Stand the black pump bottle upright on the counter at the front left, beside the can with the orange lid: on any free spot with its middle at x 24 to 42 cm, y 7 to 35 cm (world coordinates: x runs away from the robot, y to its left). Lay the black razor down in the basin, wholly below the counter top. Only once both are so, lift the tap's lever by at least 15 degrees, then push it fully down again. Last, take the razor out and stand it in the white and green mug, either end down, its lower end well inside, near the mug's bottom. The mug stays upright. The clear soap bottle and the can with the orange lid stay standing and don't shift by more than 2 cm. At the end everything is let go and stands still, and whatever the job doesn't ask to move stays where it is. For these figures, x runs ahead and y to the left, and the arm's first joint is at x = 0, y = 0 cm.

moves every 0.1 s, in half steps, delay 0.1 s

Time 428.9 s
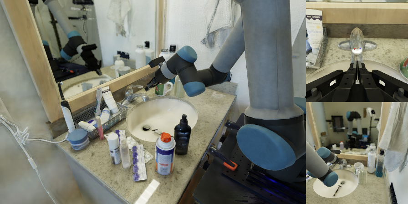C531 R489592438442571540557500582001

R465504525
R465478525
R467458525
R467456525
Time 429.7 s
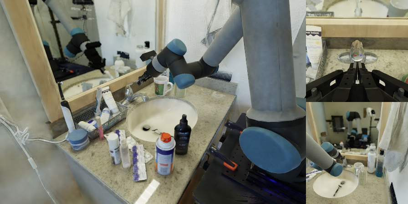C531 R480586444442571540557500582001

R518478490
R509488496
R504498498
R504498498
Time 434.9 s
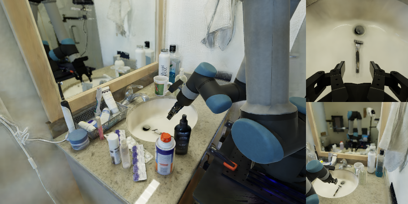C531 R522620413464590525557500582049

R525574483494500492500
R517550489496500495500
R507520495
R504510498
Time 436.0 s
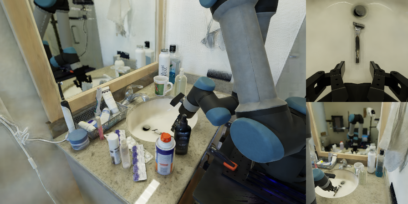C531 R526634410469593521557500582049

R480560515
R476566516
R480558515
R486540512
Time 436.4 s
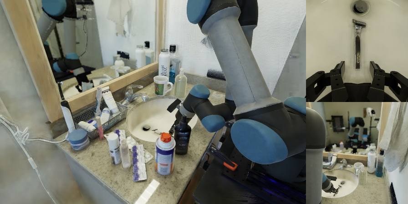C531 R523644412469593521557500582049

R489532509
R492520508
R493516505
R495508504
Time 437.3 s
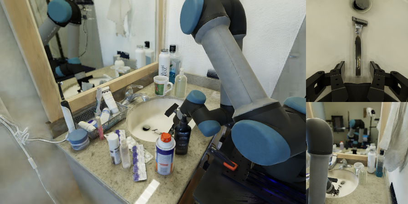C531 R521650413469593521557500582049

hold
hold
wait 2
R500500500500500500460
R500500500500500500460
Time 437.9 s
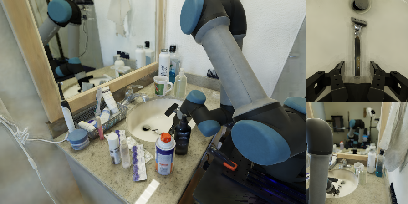C531 R521650414469593521557500582049

R500500500500500500460
R500500500500500500467
R500500500500500500482
R500500500500500500488
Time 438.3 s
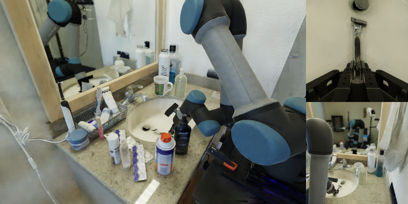C531 R521650414469593521557500582012

R500500500500500500488
R500500500500500500488
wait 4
R498488501
R496478502
R494452502
R493434505
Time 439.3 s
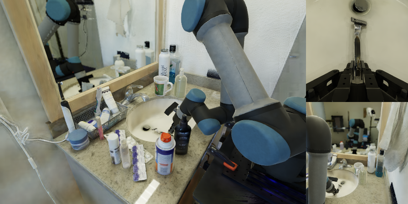C531 R521648414469593521557500582012

R495436504
R496454502
R499478498
R499488498
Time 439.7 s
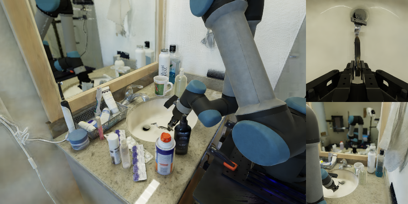C531 R520639415469593521557500582012

hold
hold
hold
hold
hold
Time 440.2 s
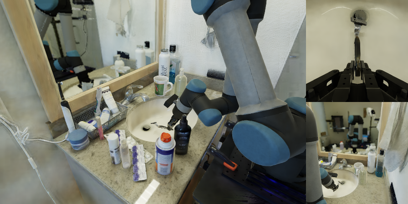C531 R520638414469593521557500582012

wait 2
R502488504500496496490
R503476507501492493490
R507442517504480483490
R511418526505472476490
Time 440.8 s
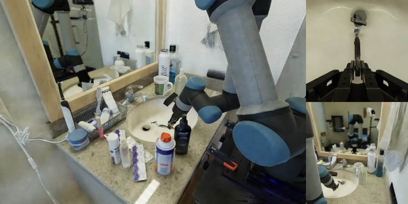C531 R520635415471594520554498584012

R515384535508460466490
R517372541507456465490
R515364546508452462490
R514366550508452462490
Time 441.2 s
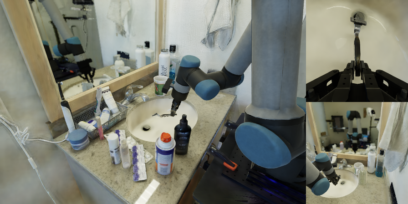C531 R524615420487597518530486594012

R510370561509450459490
R508374570509450459490
R500382584509450459490
R499388591509450459490
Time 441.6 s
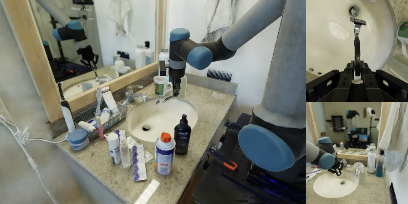C531 R526592431506597522495478597012

R495396602507450460490
R492404605507452460490
R488414611507452460490
R485418615507452460490
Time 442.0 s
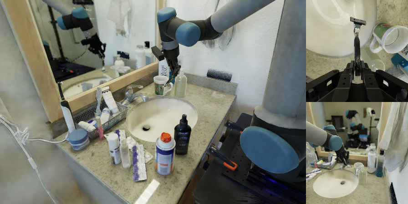C531 R525573449522592531459479589012

R477434622507450458490
R470448627507450458490
R463476619505454461490
R461494609505460465490
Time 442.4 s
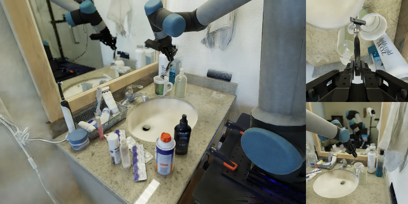C531 R521561471533583544430490571012

R469508576503472477490
R478510552503482486490
R489508522502492495490
R492506512
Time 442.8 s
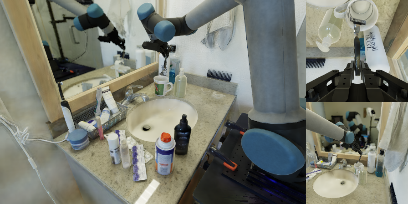C531 R516561484536577552418500558012

R497504503
R497502503
R500504504
R500504504
hold
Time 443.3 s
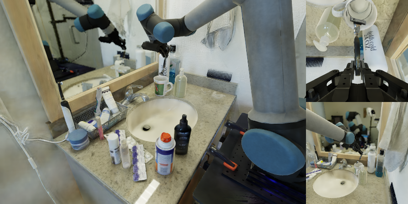C531 R516561484536577553418500557012

hold
hold
R498512501
R498524501
R497558499
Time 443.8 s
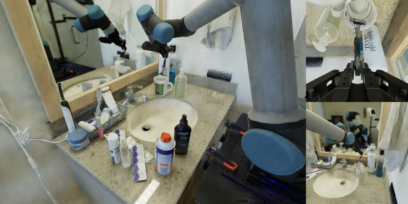C531 R516562485536577553418500557012

R499584498
R498598496
R498592496
R498572496
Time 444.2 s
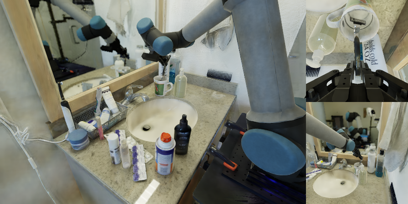C531 R515576485536577553418499557012

R498556496
R498538496
R498532496
R500524496
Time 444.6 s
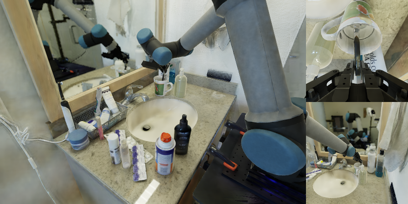C531 R515585485536577553418499557012

R500522496
R500514496
R500508496
R500504496
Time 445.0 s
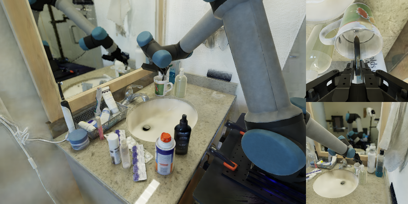C531 R514588485536577553418499557012

R500504496
hold
hold
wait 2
R500500500500500500526
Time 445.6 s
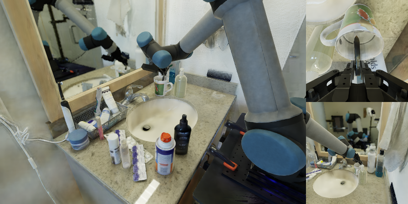C531 R515588484536577553418500557012

R500500500500500500526
R500500500500500500526
R500500500500500500516
hold
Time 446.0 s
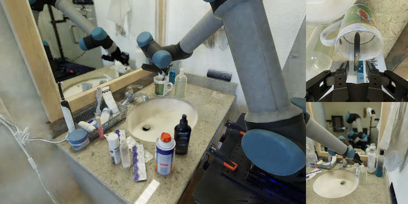C531 R515588484536577553418500557035

hold
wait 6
R498490496
R498480494
R492452486
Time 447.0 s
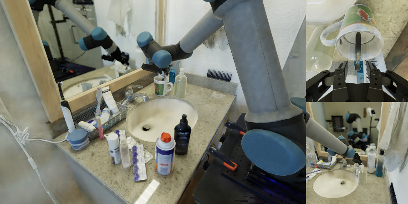C531 R514588484536577553418500557037

R489430479
R499414461
R511414448
R523420441
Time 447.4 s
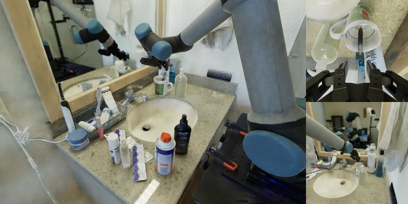C531 R514577479537577552418500557037

R525426440
R521446457
R514462470
R505482487
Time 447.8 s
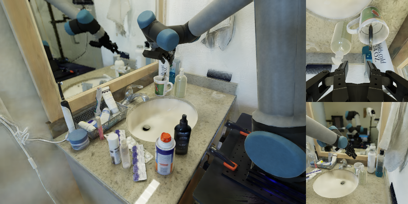C531 R518566469537577553418500557037

R503488492
R501492497
R502492499
R502494499
R502494499
R500496500
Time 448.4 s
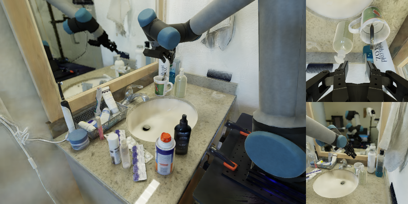C531 R518565468536577553418500557037

hold
hold
hold
hold
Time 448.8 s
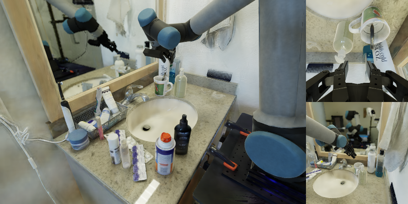C531 R518565468536577553418500557037

hold
hold
hold
hold
